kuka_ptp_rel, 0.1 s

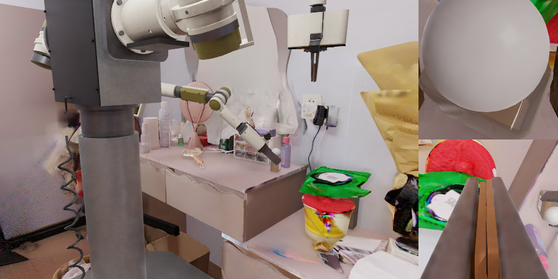R joints 26 34 -108 -72 -101 35, 435 -380 345, 9 2 -100, -34 94 -1, 0. L joints 23 99 -60 138 -40 143, 541 -205 54, 49 -55 -67, -75 -66 0, 54. Camera -362 -719 322, 72 67 -19, 68 -73 0

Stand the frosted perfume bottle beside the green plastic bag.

L: PTP_REL {A1 0.06, A2 0.12, A3 0.10, A4 0.06, A5 -0.01, A6 -0.03}
L: GRIP(12.4)
